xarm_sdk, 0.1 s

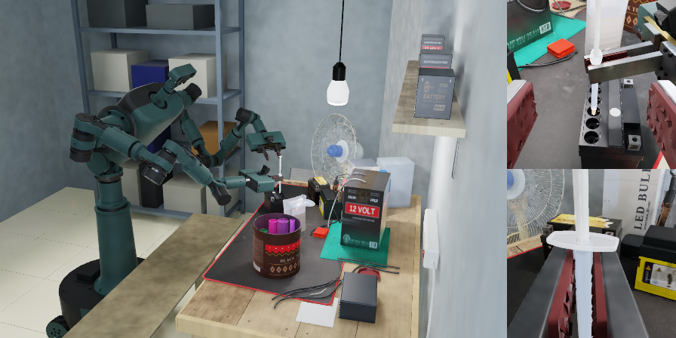R 573 31 144, 65 76 -10, 76 -65 0, 5. L 522 117 200, 55 -76 -33, -81 -59 1, 44. Camera 1080 -1681 832, -32 88 -34, 94 34 0
right.set_servo_cartesian([573.3, 30.8, 144.0, -179.7, -84.3, 49.0])
right.set_gripper_position(51)
left.set_servo_cartesian([521.6, 116.6, 199.7, 179.0, -70.5, -53.2])
left.set_gripper_position(433)

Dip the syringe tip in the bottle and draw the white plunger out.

right.set_servo_cartesian([573.3, 30.8, 141.1, -178.7, -84.3, 48.2])
right.set_gripper_position(0)
left.set_servo_cartesian([521.7, 116.6, 199.9, 179.0, -70.5, -53.2])
left.set_gripper_position(438)
